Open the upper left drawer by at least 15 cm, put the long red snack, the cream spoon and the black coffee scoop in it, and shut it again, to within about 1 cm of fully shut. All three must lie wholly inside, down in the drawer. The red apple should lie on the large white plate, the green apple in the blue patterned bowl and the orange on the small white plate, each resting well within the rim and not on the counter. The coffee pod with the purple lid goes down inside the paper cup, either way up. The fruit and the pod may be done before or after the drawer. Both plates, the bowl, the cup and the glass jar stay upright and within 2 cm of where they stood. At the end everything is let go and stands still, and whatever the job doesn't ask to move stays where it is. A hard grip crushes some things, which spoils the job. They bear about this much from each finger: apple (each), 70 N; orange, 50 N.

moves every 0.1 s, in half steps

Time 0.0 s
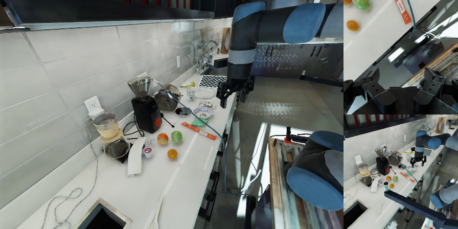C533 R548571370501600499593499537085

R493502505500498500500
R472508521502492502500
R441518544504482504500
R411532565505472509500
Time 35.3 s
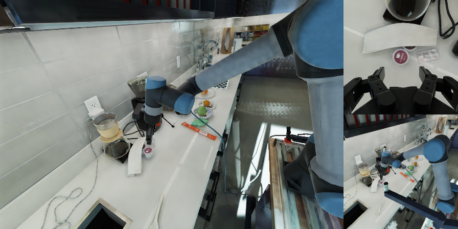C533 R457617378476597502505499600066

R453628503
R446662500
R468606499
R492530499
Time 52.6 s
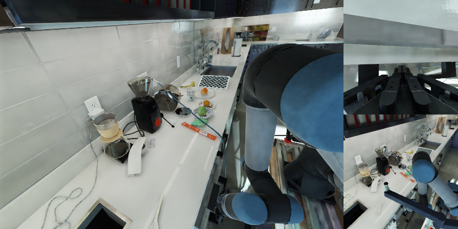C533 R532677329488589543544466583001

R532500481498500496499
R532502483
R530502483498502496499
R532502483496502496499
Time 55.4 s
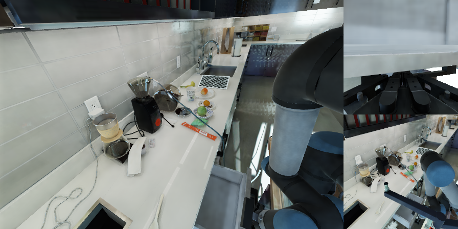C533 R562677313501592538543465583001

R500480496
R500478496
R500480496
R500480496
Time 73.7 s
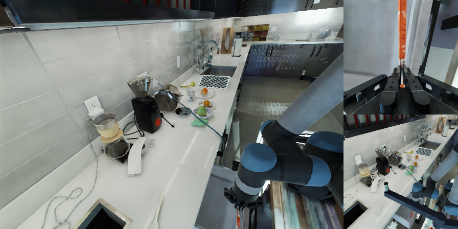C533 R546654315500600500594500467004

R454560519500510500496
R449578523500512500496
R451592523500512500496
R459596522500514500496
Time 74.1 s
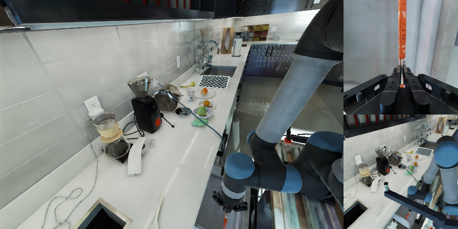C533 R537668319500600500592500460004

R470592519500512500496
R480576516500510500496
R489552511500506500496
R495524506
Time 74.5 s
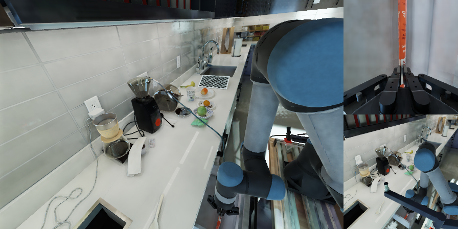C533 R534681321500600500589500455004

R498506502
hold
hold
hold
R498498502500500500524
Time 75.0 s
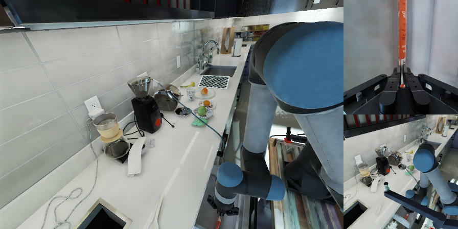C533 R534681321500600500589500455004

R498498500500500500524
R498498500500500500524
R498500500500500502512
hold
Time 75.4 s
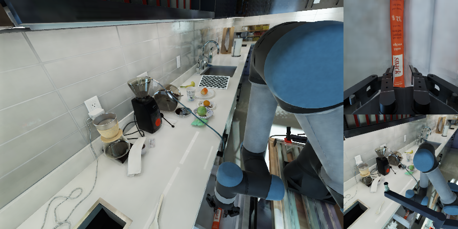C533 R534681321500600500589500455028

hold
hold
hold
hold
R500492498500502500500
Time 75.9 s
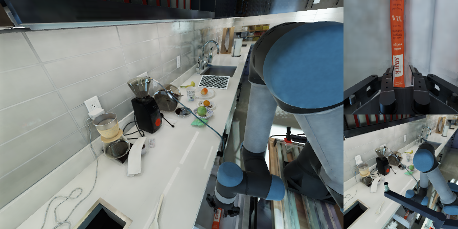C533 R534681321500600500589500455028

R500476496500506500500
R503450492500510500500
R509428487500516500500
R516412484500520502500
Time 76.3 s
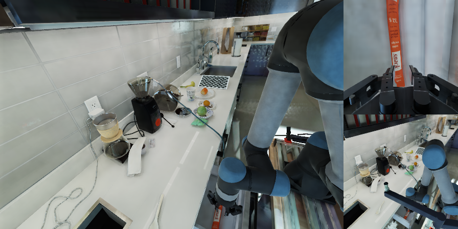C533 R535671320500600500586500448028

R524406480502524502500
R533404477502524502500
R541410476502524502500
R545420477500522502500
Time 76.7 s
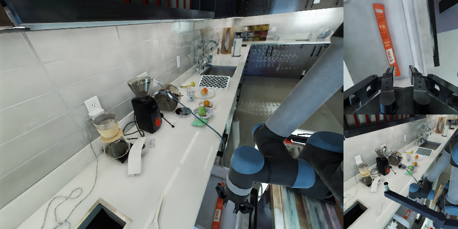C533 R541654316499600501577502436028

R544436481500518502500
R538452484500514500500
R525472491500510500500
R513488495
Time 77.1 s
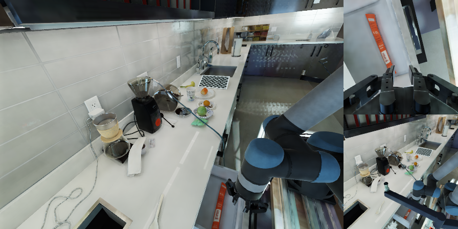C533 R546646313498600501571502430028

R504498498
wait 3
R493498505500502500500
R468492521500514500500
R429484543500530502500
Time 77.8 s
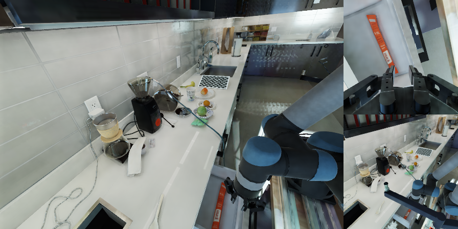C533 R543645315498600501567502426028

R392476571502546504500
R364468600502558504500
R347464630502570504500
R340462660499580506500
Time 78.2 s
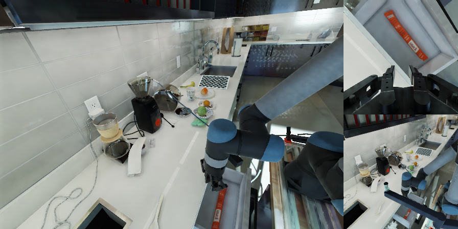C533 R518639335496600503534504406028

R341464690499586506500
R350466715499590506500
R366468737499592506500
R389472747501592508500
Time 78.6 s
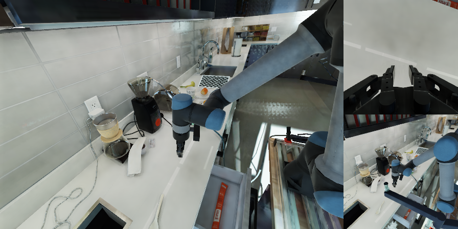C533 R491632374494600506477504403028

R412478754501588508500
R437484747501584508500
R461488733499576508500
R482492707499568506500
